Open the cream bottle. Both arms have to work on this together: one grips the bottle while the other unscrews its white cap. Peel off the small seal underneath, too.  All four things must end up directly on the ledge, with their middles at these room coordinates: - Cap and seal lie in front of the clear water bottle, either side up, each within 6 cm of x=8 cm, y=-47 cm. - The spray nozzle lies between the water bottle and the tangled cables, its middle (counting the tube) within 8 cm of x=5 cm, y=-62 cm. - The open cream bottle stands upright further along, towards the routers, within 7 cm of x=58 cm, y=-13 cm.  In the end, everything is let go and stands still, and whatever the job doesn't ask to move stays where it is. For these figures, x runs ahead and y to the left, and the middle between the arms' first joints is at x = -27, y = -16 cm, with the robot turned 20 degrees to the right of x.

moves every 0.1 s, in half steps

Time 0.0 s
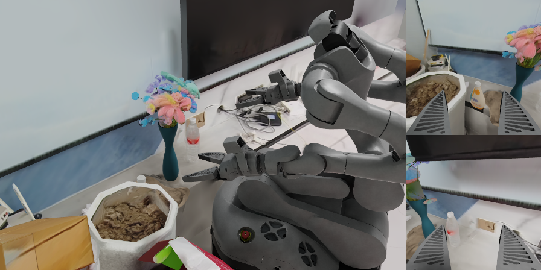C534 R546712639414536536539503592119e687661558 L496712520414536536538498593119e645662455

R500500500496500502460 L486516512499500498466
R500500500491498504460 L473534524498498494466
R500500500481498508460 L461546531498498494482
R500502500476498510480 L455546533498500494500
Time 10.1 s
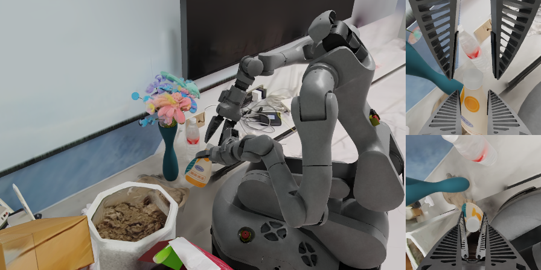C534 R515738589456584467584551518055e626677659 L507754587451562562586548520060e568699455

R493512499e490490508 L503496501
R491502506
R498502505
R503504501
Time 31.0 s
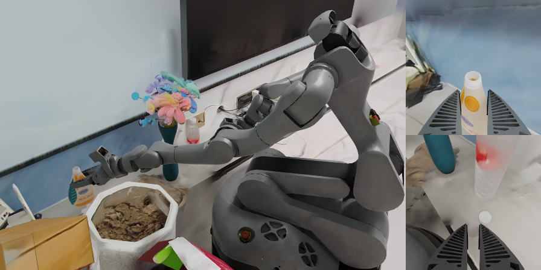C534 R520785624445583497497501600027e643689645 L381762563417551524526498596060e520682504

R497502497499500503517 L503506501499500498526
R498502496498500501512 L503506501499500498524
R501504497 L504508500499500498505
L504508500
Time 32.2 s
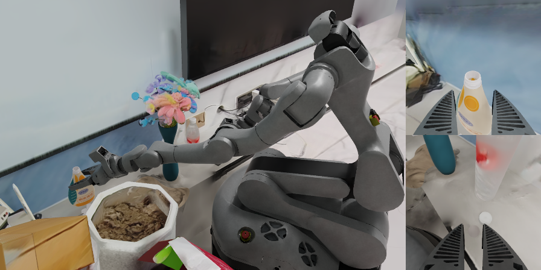C534 R520786623444583496497502600041e644689645 L381762563418552523526498596083e520682504

hold
hold
hold
R513472501 L506494498
R527446502 L514490497
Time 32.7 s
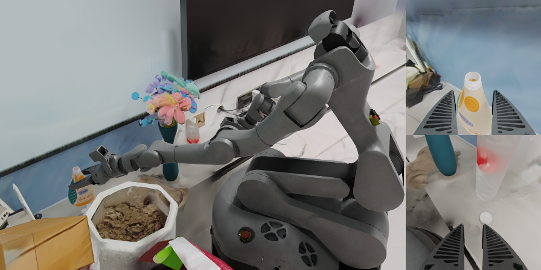C534 R521782623444583496497503600041e645687646 L381761563418552524526498596083e521683503

R524458505 L516498496
R532466515503506503500 L519500494
R534454530505514507500 L521492494
R537464522502510504500 L519494494499498498500
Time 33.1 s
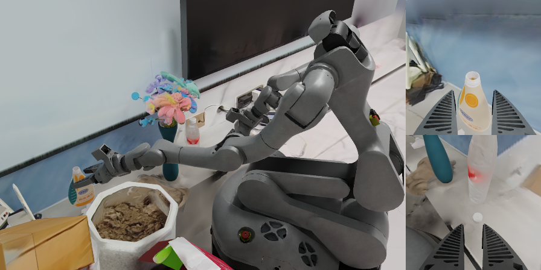C534 R526773627441580501502500600041e652680649 L384759562418552523526498596083e527689502

R539474532502514506500 L521496494
R536472550505522511500e566470482 L523490493
R538484541502522510500e563486470 L521494494497500499500
R546494538501522508500 L521496494
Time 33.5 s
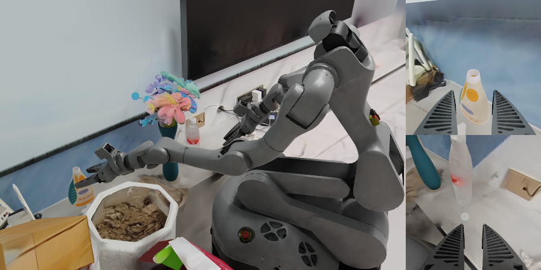C534 R530767637435575511515498599041e663674647 L388757561418553522526499597083e531693501

R537482554503526512500 L522490495
R533482549503524512500 L522492495
R535484548503524512500 L525504492495498498465
R532476558505526513500 L527512487492496497465
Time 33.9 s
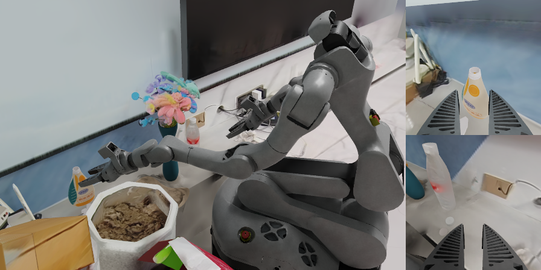C534 R536762648431568524531498595041e672671641 L392756558418554520524501597055e535696500

R530480553505524511500e544502454 L524512490494498496481
R527480551503524512500e539506452 L526530479489496494500
R528476558503526514500 L528548467484492492500
R527476556505524513500 L528554469484492492500
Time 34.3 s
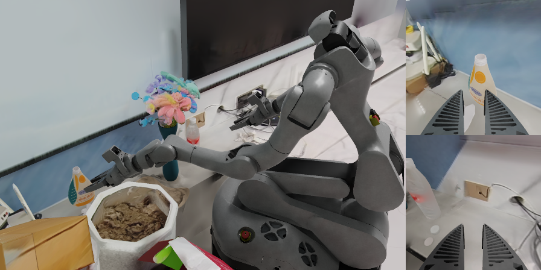C534 R541757658430561537546499589041e679672633 L396763553420558512520508598046e537697500

R518486538503516507500 L520538485491496493500
R514488533502512506500 L516532487491498495500
R514486533503512507500 L515528483491498495500
R514486535503512507500 L516528485491496495500
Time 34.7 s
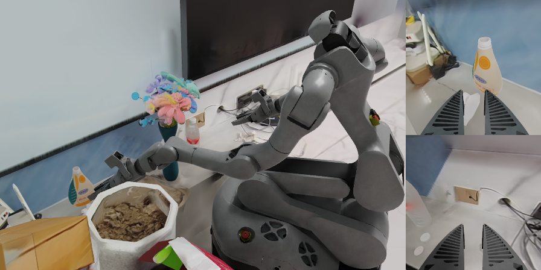C534 R544755663430557543553500585041e682672628 L399769549422562506518513597046e537697501

R513490527502512506500 L513524488492496497500
R510490524502510504500e507510475 L510518494494498496500
R508492519501508502500e505510476 L505510496
R504492516501504502500 L503506497496500500500
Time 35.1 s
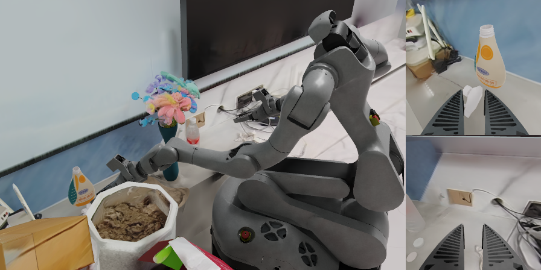C534 R546754667432555548558501582041e684673625 L401773547423564503517516597046e537697502

R502492514503504503500 L503506497
R503494512 L503506497497498499500
R503496512501506502500 L503508497497498499500
R504492516502506504500 L503508497497498499500
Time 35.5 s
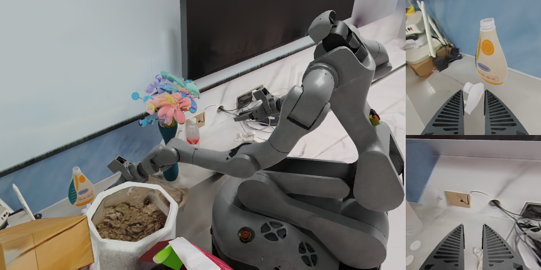C534 R546753669432554550560501580041e684673623 L402775546424565500516518597046e537697502

R503494512
R502498506 L498496501
L496494502
L496496502
L496496500
L496494500
L497496499
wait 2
L480516499497500499500
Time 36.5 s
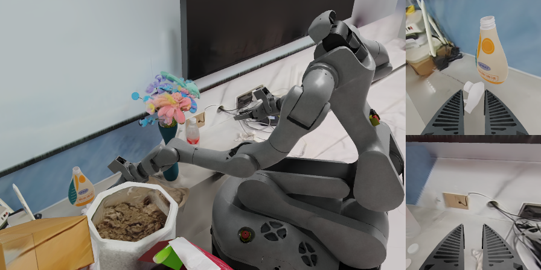C534 R547752670432553551560501580041e684674623 L402776546424565500516519597046e536696503

L462536498
L466534496
L478524498
L490520502
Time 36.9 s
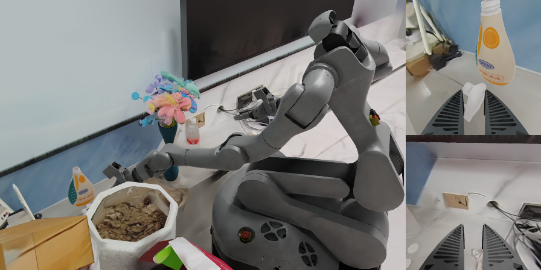C534 R547752670432553551560501580041e684674623 L397782545424565499516520597046e528690505

L496518502
L500512500
L504510498
L504506498502500499495
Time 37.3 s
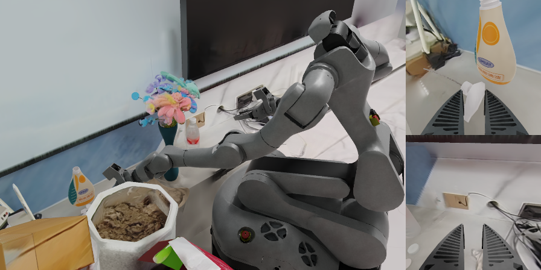C534 R546752670432553551560501580041e684674623 L396784545424565499516520597046e526688505

L504506498502500499495
L504508500502500499490
L505508502501500497490
L507510501501500497490
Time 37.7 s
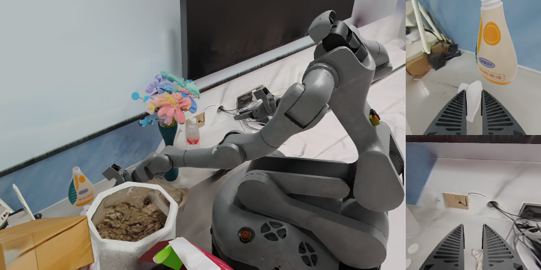C534 R546752670432553551560501580041e684674623 L396784545424565499516520597032e526688505

L505506502502500499490
L504506500502500499490
L504506500500500500490
L503506501499500498495
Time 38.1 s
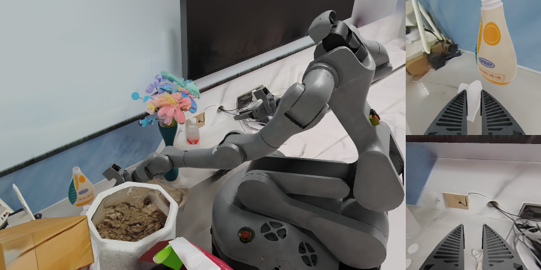C534 R546752670432553551560501580041e684674623 L396784545423564499516520597030e527689505

L504504500499500498495
L506492500499500498495
L508478499500500500505
L522444500500494500500
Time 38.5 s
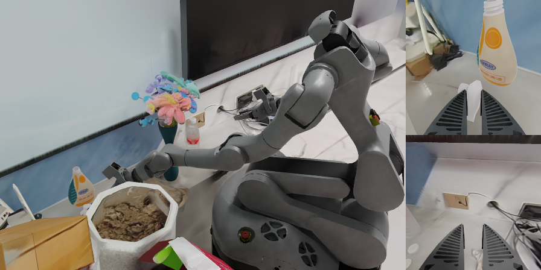C534 R546752670432553551560501580041e684674623 L397780545424565498515520597030e529691504

L536422498500490500500
L528448499500492500500
L512486497
L502500495
